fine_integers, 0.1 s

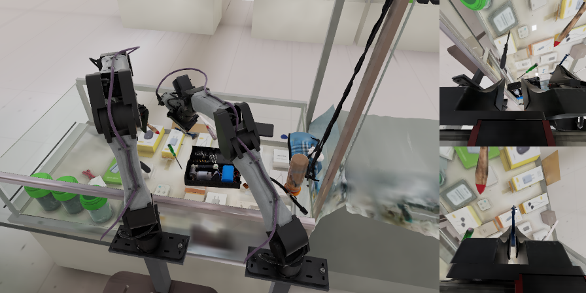R 471 217 19, 36 47 -81, 91 -39 17, 7. L 313 321 125, 1 7 -100, 95 -32 -2, 39. Camera -370 -74 774, 71 13 -69, 18 -98 0
47110,21663,1938,-23097,-16144,-8733,693,31303,32099,12453,-25087,-17990,-721,3943

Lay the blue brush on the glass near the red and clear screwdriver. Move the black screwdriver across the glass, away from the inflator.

47054,21652,1943,-23160,-16137,-8631,0,31302,32096,12454,-25077,-18004,-718,3924
